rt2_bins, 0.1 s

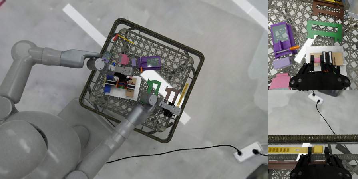R 594 -361 26, 26 -69 -67, -93 -36 0, 31. L 543 -24 141, 38 -59 -71, -83 -55 1, 14. Camera 414 -191 1491, 7 7 -99, 71 -70 0

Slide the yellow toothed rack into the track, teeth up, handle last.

0 128 127 127 128 128 128 142 128 128 128 128 128 128 255
